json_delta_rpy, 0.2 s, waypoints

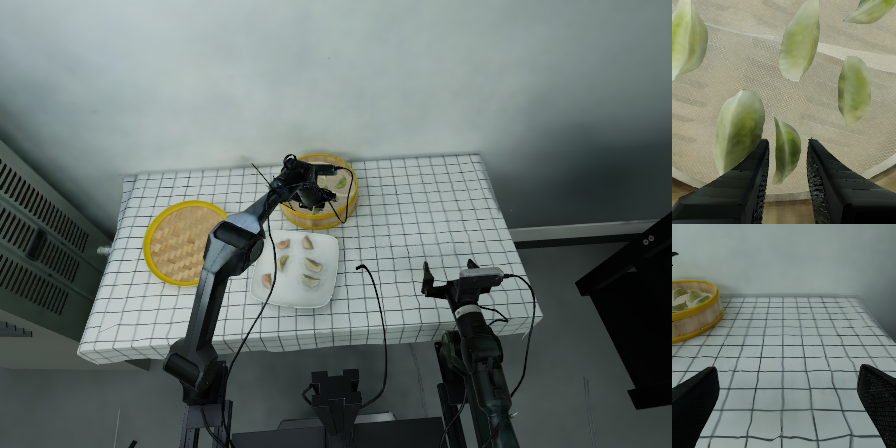R 179 -295 158, 96 -2 -27, -2 -100 1, 99. L 462 16 54, 21 -13 -97, -20 -97 9, 25. Camera -176 -9 916, 55 -3 -83, -8 -100 -2

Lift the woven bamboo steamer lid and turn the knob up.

{"right": {"position": {"x": 0.0, "y": 0.0, "z": 0.1}}, "left": {"position": {"x": -1.9, "y": 1.9, "z": 21.8}, "rotation": {"roll": 0.0, "pitch": -0.2, "yaw": 0.4}}}
